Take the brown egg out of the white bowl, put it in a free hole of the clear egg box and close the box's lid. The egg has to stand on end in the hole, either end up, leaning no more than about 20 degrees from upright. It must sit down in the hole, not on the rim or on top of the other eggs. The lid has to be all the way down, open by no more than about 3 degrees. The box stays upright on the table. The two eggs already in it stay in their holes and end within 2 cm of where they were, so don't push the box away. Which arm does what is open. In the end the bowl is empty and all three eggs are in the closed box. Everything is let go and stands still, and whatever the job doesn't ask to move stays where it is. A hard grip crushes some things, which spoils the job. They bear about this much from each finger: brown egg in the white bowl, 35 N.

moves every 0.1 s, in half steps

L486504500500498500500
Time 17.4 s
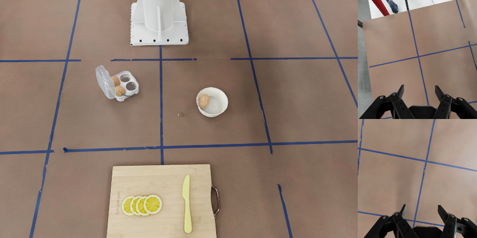C565 R298657350498600505402499480088 L698641352503599490402505519088

L472508502500494500500
L434516501502488500500
L398524503502482500500
L358534502502474500500
L326544504502468502500
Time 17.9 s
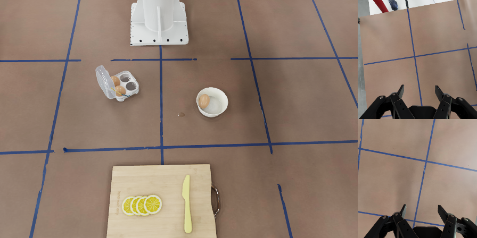C565 R298657350498600505402499480088 L687644352504600491401505512088

L304548505502464502500
L290552507504462502500
L284554507504462502479
L280554507504460502479
L278554507502460502479
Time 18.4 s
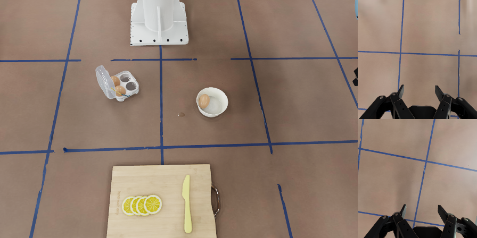C565 R298657350498600505402499480088 L657652353504600494400504492081

L278554507502460502490
L278554507502460502494
L278554507502460502500
L278554507504460504500
L278554507504460504500
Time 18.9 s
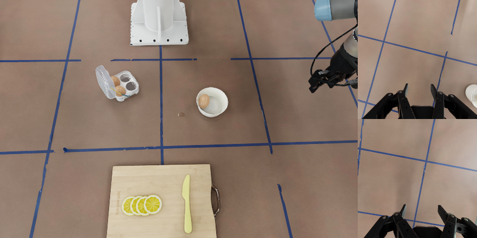C565 R298657350498600505402499480088 L624660354504600496404503471067

L278554509504460504500
L278554509502460504500
L280556509502460502500
L280556509502460502500
L278556509502460504500
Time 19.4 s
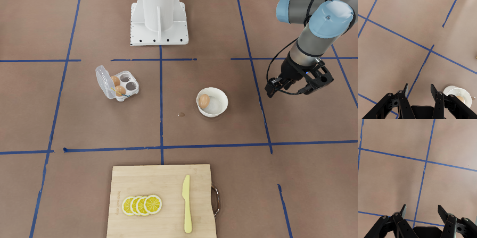C565 R298657350498600505402499480088 L591669355503600498412502452067

L278554507502460504500
L278554507502460504500
L278554507502460504500
L292552507502462504500
L306548507502464504500
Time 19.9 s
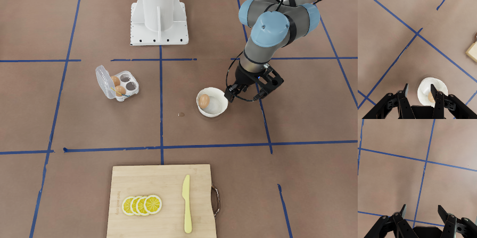C565 R298657350498600505402499480088 L558677355501600500424501435067

L344538506502472502500
L378530506502478502500
L420520505500486500500
L452512503500492500500
L474506502
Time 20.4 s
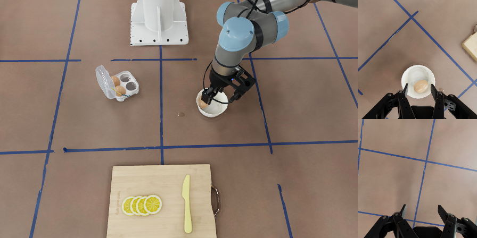C565 R298657350498600505402499480088 L541681356500600500431500427067

L486504502
L492502500
L496502500
hold
hold
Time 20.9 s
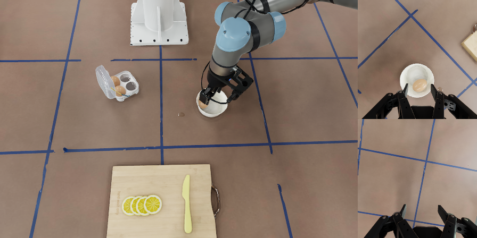C565 R298657350498600505402499480088 L540681356500600500432500427067

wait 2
L500502502500494500500
L500504502500488500500
L500512504500470500500
L500518506500456500500
L500528508500442500500
L500538510500434500500
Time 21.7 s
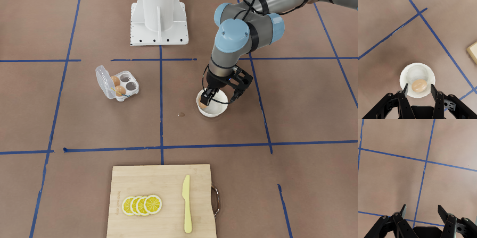C565 R298657350498600505402499480088 L539683357500600500445500416067

L500544510500440500500
L500550508500448500500
L498552506500464500500
L498552506500476500500
L498546504500486500500
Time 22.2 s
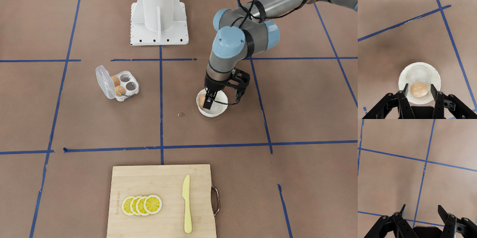C565 R298657350498600505402499480088 L539691358500600500467500406067

L498540504500494500500
L498530502
L496522500
L498514500
L498508500
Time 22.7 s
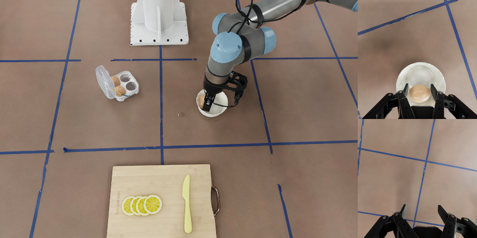C565 R298657350498600505402499480088 L539695358500600500469501405067

L498504500
hold
hold
hold
L500500500500500500478
L500498500500500500478
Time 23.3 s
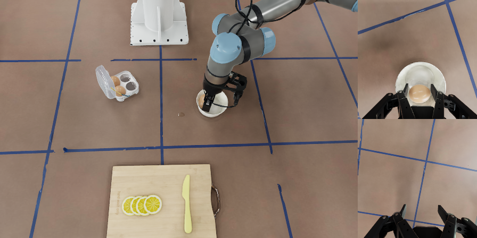C565 R298657350498600505402499480088 L538695358500600500469501405067

L500498500500500500478
hold
L500500500500500500486
L500500500500500500486
L504498498500500500486
L508496498
L518494494
L528494490
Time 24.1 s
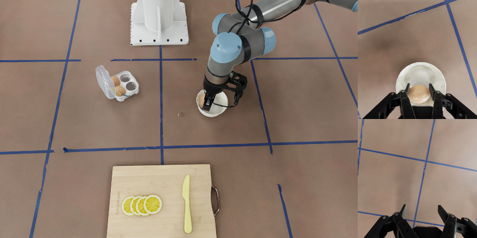C565 R298657350498600505402499480088 L539695358500600500469501405059

L538494487
L542496485
L536498486
L528500488
L520500492500500500514
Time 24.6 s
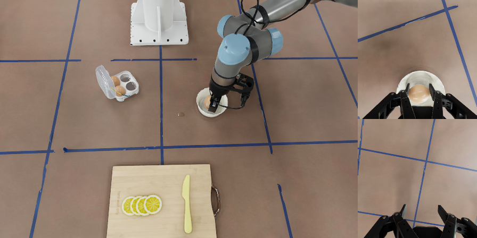C565 R298657350498600505402499480088 L544695357500600501469501405059

L512500494500500500511
L508500496500500500511
L506500496500500500511
L504498496500502502505
L502494498
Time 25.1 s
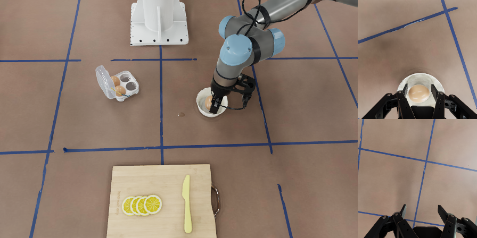C565 R298657350498600505402499480088 L545695356500600501469501405070

L500486498500510504500
L498480498502516506500
L496474500504532512500
L494472500508548516500
L490476500514568522500
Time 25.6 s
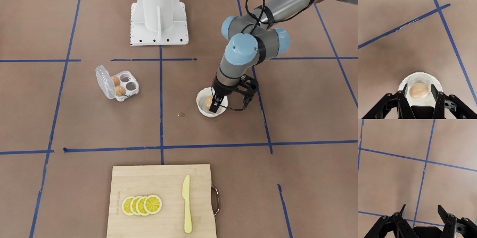C565 R298657350498600505402499480088 L545692356496600503457501410070

L488480500518584526500
L488486502524598528500
L486490502528606528500
L486492502532612526485
L488492502534614524485
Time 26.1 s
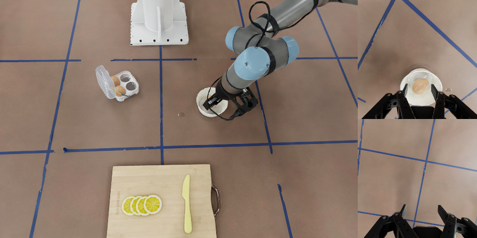C565 R298657350498600505402499480088 L543690357488597520418502442070

L488492500538614519485
L488492500540616515490
L488492500540606511500
L490492502538598507500
L492492502532578504500
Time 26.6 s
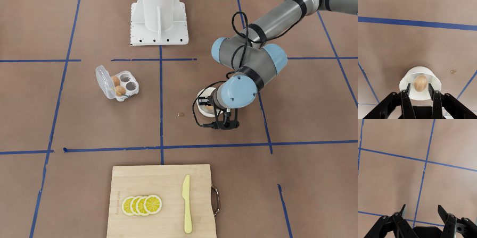C565 R298657350498600505402499480088 L542689356500591542400501497055

L494492502524560500500
L494494502516540500500
L496496502510524500500
L496500504506512500500
L496500506502506500500
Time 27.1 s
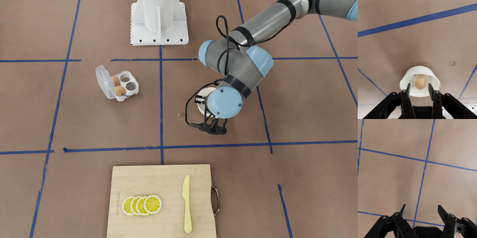C565 R298657350498600505402499480088 L542688356509587549402500517055

L496502504
L496502504
L496502504
L498500504
hold
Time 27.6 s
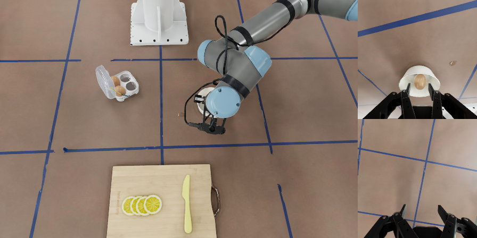C565 R298657350498600505402499480088 L541689357509587549402500518055

hold
hold
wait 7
L498504498
L498508500
L496518500
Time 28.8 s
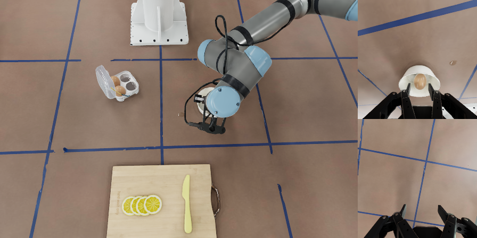C565 R298657350498600505402499480088 L541689357509587549402500518055

L496526502
L494534504
L494538506
L494532504
L496526504
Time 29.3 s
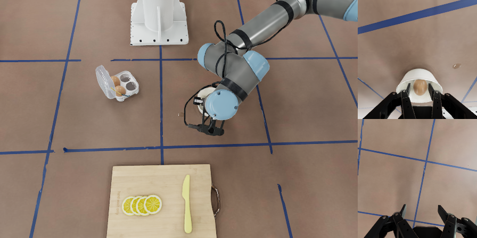C565 R298657350498600505402499480088 L541693357509587549402500518055

L496518502
L496510502
L496506502500498500475
L496502500500500500475
L496502500500500500475
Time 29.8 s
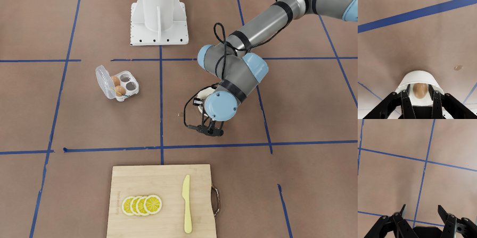C565 R298657350498600505402499480088 L541695357509587549402500518049

hold
L498500502500500500488
L498502502500500500488
L500494502500500500488
L500486502
L500466502
L500446502
L498428500498502500490
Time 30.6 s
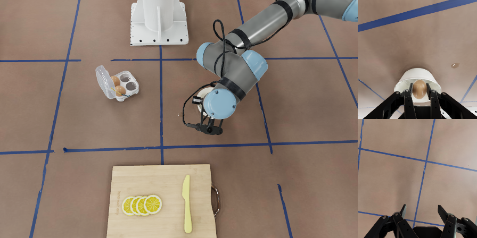C565 R298657350498600505402499480088 L540692358509587549402500518043

L496412500496504500490
L478418506484514504490
L462426509474524506490
L438446519458538511490
L414464529448548517490
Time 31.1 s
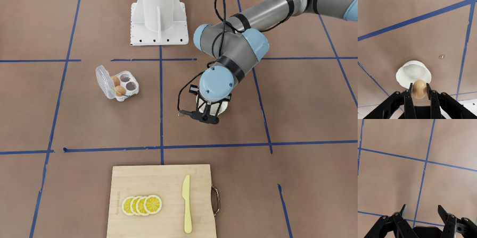C565 R298657350498600505402499480088 L536681359511591539404500527043

L396478533440556523490
L383486536436562529490
L375490538433564537490
L371490540433566541490
L369490540437566547490
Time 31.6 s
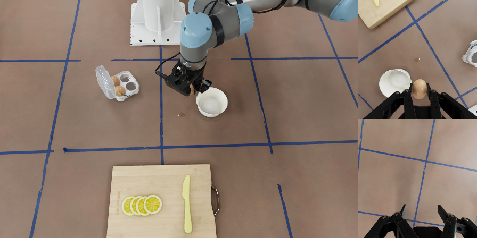C565 R298657350498600505402499480088 L518680364503600505417500556043

L367490542439566551490
L367488542443566555490
L367488544447568559490
L369488544453568563490
L369488546457568565490
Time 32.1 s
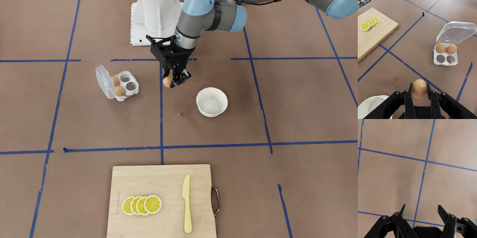C565 R298657350498600505402499480088 L498679370471594481443499582043

L381490544463562562490
L391492541469558560490
L416492533477546548490
L436494525483536538490
L460496517490524524490
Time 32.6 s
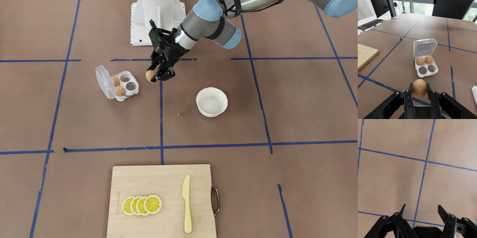C565 R298657350498600505402499480088 L482678376441578480468499595043

L476496512494514516490
L488498506496508508490
L494498502
hold
hold
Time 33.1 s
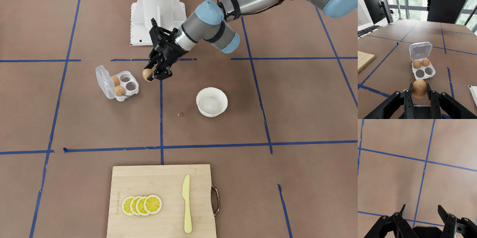C565 R298657350498600505402499480088 L480677377436574482472500596043

hold
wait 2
L494502498500500504490
L486502498498500506490
L464504494496500516490
L446504491494502522490
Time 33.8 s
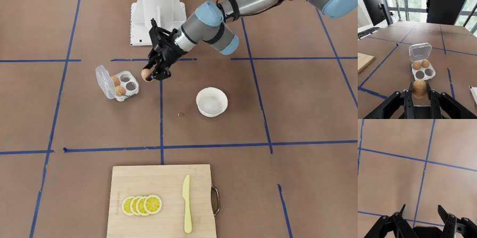C565 R298657350498600505402499480088 L478677376434572481473500596043

L424506487492504532490
L408508485489504540490
L408514485489504540490
L414520487491504538490
L436530491494504528490
